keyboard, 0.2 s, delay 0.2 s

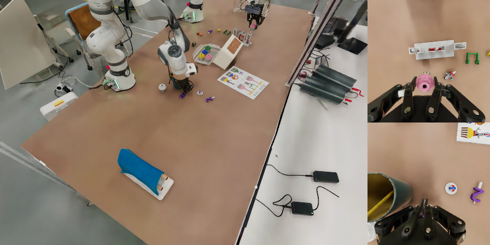R -11 840 866, 14 97 21, 84 0 -55, 7. L 541 758 1500, 1 100 -1, -72 1 69, 52. Camera 858, -2 81 59, 100 3 0

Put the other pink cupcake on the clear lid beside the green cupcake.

R> x7 L> a11 r17 s8 e2 x1
